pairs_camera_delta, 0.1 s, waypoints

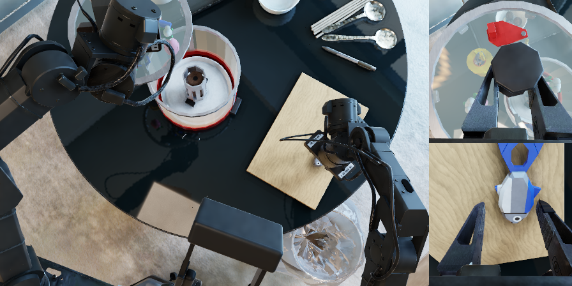R 256 40 937, 0 16 99, 68 72 -12, 48. L -141 -202 619, -8 -67 74, 100 -8 3, 26. Camera 960, 0 -16 -99

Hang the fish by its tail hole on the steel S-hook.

R: position x=+1 y=+2 z=+8 rotation rx=-0.2 ry=-0.1 rz=+0.5 grip=+1 | L: position x=-1 y=+0 z=+0 rotation rx=+0.0 ry=+0.1 rz=-0.1 grip=-26
